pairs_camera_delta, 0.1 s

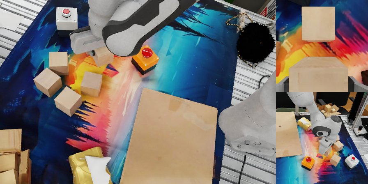R -120 -142 791, -17 46 87, 87 -34 35, 58. Camera 737, 17 -46 -87

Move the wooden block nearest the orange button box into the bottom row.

position x=+3 y=+0 z=-1 rotation rx=-0.2 ry=-0.1 rz=-0.1 grip=-41
